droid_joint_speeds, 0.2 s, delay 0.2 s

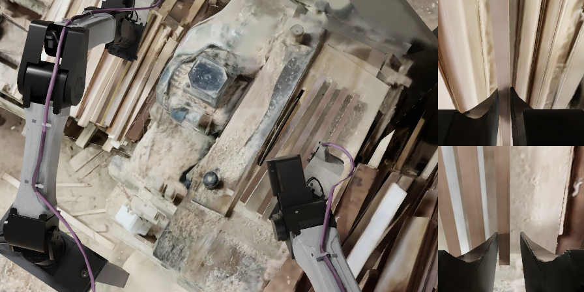R joints 44 109 71 -34 17 40, 298 -61 363, 41 0 -91, 1 -100 1, 25. L joints 19 152 101 -19 1 9, 477 473 187, 33 10 -94, 17 -98 -4, 10. Camera 73 -29 1392, 25 15 -96, 52 -86 0

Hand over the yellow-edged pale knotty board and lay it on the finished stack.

[-0.01, 0.00, -0.01, -0.01, -0.02, 0.00, 0.72, 0.00, 0.01, 0.00, -0.01, 0.00, 0.00, 1.00]
